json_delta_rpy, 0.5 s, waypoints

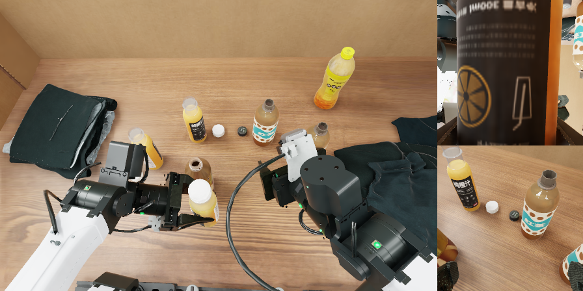R 276 -80 235, 78 34 -53, 41 -91 1, 84. L 181 64 209, 0 -93 -37, 100 2 -5, 51. Camera 49 8 752, 44 7 -89, 4 -100 -6

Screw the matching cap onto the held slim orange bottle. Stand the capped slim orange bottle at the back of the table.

{"right": {"position": {"x": -1.4, "y": -2.7, "z": 21.4}, "rotation": {"roll": -1.3, "pitch": -4.9, "yaw": 1.9}, "grip": 0.93}, "left": {"position": {"x": 105.5, "y": -43.3, "z": 105.4}, "rotation": {"roll": -0.9, "pitch": -2.1, "yaw": -5.3}, "grip": 0.44}}
